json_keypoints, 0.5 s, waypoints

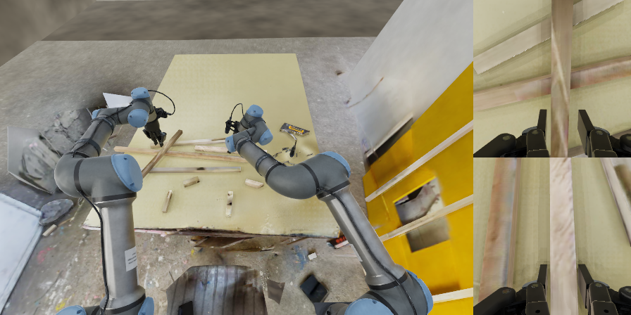R 838 -19 -14, 2 45 -89, 99 -15 -6, 31. L 825 367 64, -6 0 -100, -39 -92 3, 31. Camera -42 -68 951, 65 1 -76, -2 -100 -3
{"right": {"points": [836.2, -73.2, 93.4, 812.8, -15.2, -12.2, 863.4, -22.6, -15.0]}, "left": {"points": [831.4, 367.3, 183.8, 814.4, 343.2, 64.7, 834.7, 390.5, 63.3]}}

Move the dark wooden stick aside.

{"right": {"points": [835.8, -73.0, 142.3, 806.6, -14.2, 37.0, 868.6, -23.3, 33.4]}, "left": {"points": [831.1, 365.1, 121.9, 813.9, 341.4, 2.7, 834.0, 388.5, 1.5]}}
